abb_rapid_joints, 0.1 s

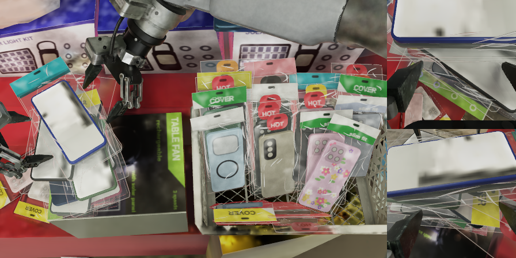R joints -135 -78 95 64 73 -8 -64, 493 172 453, -27 65 -71, 92 38 0, 88. L joints 78 40 -26 -103 -84 -1 49, 445 279 455, 25 -58 -78, -92 -39 -1, 88. Camera 117 62 1123, 39 -8 -92, -21 -98 0
T_ROB_R: MoveAbsJ [-134.6,-77.6,95.0,63.5,72.9,-8.0,-63.7], vmax, fine, tool0;
T_ROB_R: g_MoveTo 88.2;
T_ROB_L: MoveAbsJ [77.7,40.2,-25.9,-102.9,-84.0,-0.6,48.7], vmax, fine, tool0;
T_ROB_L: g_MoveTo 88.2;

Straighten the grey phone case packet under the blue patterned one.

T_ROB_R: MoveAbsJ [-132.7,-73.7,95.9,73.0,75.9,-13.9,-54.1], vmax, fine, tool0;
T_ROB_L: MoveAbsJ [81.6,40.2,-28.8,-97.9,-81.6,-5.5,55.0], vmax, fine, tool0;
